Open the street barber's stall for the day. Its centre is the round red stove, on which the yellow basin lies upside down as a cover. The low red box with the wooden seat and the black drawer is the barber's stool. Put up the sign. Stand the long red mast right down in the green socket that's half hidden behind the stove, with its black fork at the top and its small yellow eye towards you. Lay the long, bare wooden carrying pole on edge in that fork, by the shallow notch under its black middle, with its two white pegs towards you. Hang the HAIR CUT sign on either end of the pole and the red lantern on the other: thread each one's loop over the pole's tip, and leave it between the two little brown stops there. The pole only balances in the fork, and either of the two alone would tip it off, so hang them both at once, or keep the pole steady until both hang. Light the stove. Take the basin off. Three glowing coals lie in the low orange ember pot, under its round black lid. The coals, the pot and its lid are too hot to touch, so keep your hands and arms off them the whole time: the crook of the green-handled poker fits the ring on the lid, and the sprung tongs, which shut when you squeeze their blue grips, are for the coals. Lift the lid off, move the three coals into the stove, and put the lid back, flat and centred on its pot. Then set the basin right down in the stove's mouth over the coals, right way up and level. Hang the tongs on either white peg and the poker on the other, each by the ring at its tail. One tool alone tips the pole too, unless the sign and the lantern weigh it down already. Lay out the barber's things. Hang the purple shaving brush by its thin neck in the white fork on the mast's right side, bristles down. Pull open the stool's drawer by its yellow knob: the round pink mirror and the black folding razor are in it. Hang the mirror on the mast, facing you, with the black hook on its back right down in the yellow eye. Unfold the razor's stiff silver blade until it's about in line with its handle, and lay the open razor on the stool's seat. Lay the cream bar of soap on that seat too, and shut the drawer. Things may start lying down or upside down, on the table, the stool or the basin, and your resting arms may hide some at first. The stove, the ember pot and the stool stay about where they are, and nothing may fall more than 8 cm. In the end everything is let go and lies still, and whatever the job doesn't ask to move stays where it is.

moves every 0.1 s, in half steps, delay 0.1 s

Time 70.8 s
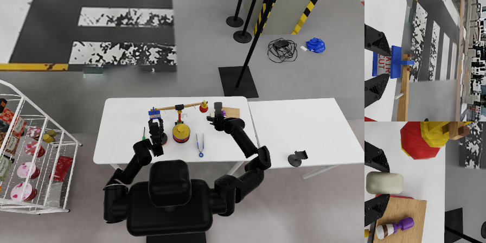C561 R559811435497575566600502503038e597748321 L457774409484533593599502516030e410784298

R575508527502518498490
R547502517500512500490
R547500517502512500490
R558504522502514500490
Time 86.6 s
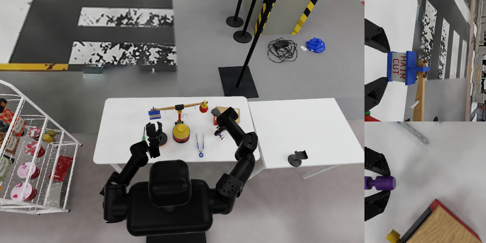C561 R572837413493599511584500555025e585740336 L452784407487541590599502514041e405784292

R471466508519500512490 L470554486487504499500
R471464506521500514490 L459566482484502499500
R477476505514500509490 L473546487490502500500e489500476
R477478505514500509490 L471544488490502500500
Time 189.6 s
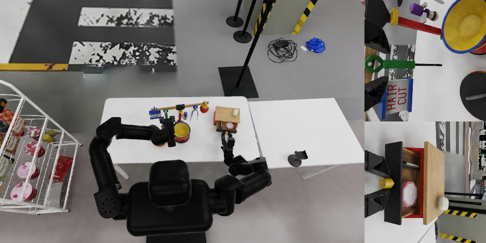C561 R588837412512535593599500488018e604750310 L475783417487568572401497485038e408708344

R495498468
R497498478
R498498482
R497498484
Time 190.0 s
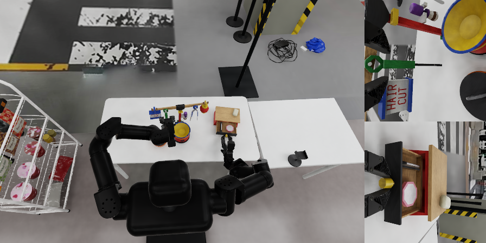C561 R587837407512535593599500488018e606749308 L475783417487568572401497485038e408708344

R497498484
R499498484
R498498482e505504485
R497498484e505504485
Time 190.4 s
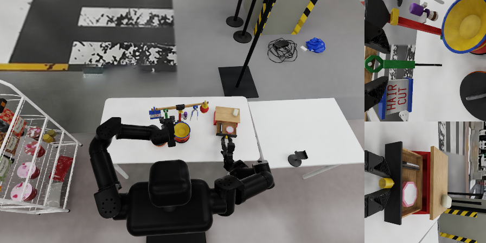C561 R587837403512535593599500488018e606749306 L475783417487568572401497485038e408708344

R498498490
hold
hold
hold
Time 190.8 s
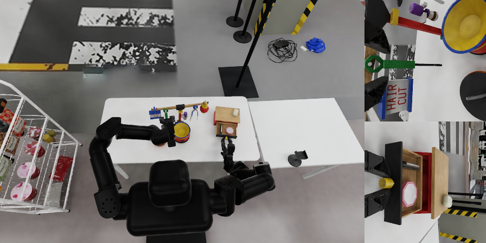C561 R587837402512535593599500488018e607749305 L475783417487568572401497485038e408708344

hold
R500498500502500500540
R500498500502500500540
R500500502500500500540
R502504500498500500533
R500502500500500500521
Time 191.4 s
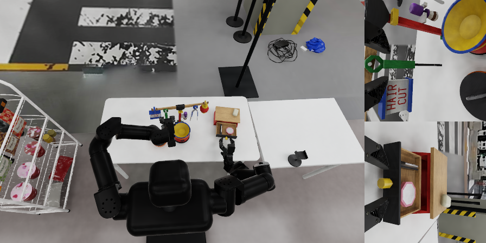C561 R587837402512534593599500488054e607749305 L475783417487568572401497485038e408708344

R500500500500500500512
R502500500500500500505
hold
hold
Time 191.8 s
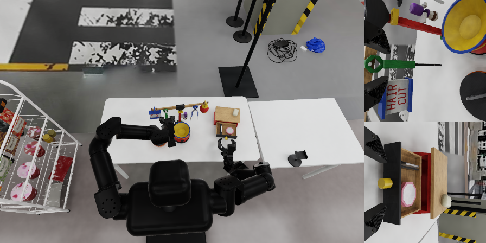C561 R587837402511534593599500488070e607749304 L475783417487568572401497485038e407708344

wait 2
R498488474496500501500 L490500494493496487500
R497476447490500500500 L483500485486490472500
R502478471476500503500 L480500482483488467500
R504484507468500505500 L485504479481490467500
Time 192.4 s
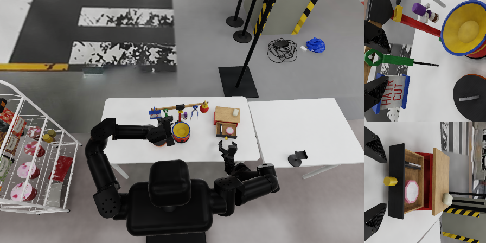C561 R587836396512541591599499488070e611744302 L472783416492574567402508480038e401708342

R506472536468500505500 L484502481483490467500
R505474540468500505500 L484502481483488467500
R507470543469500507500 L483502479483488467500
R507472541469498507500 L484502481483488467500
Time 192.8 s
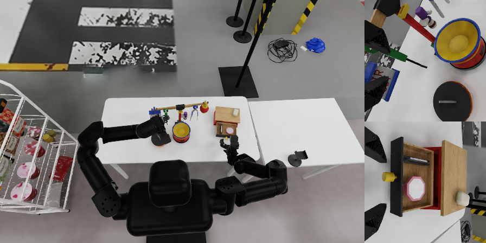C561 R590834400510566574599500487070e615732300 L468783411508583555410529468038e389712335

R512470545470498504500 L482502481483488467500
R516474544468500503500 L482502481483490467500
R514474546468500503500 L482502481483488467500
R512472548470500502500 L480502482483488467500
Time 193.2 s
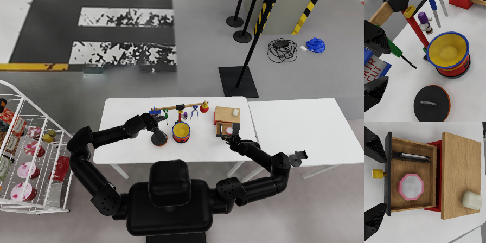C561 R591832405507581558599500488070e614728305 L465783408522586547420543458038e380715329

R515476542472500502500 L484502483483490469500
R514480536476500503500 L483502487486490474500
R515484530480502502500 L486502493490492480500
R510490520490502500500e479506533 L493502495494496489500
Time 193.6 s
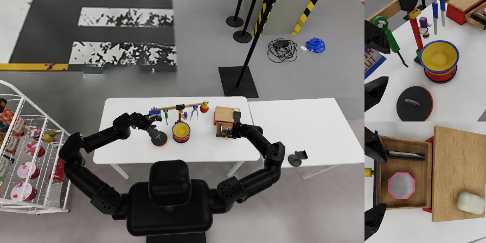C561 R593829411505592540599500489070e608727317 L461783404536585539433553447038e374717322

R508490517492502500500e479508527 L493502497494496491500
R506498509486500501500 L494502493494496489500
R503494516486500503500 L489504494493494487500e486518483
R508490519488502501500 L490504494493494487500e488518482
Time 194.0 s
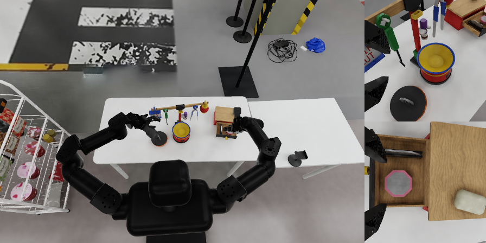C561 R594828413504595531599500488070e603727325 L460782403542583536439555443038e371718320

R512492516488502501500 L490504494493494487500
R506496511492500500500 L495502497496498493500
R508496507 L498504498
hold
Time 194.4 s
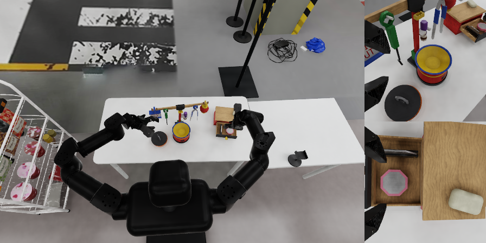C561 R595827415503597525599500488070e596727332 L459783402546582535444557439038e370720317

hold
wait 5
R499522504
R498538509
R499546504
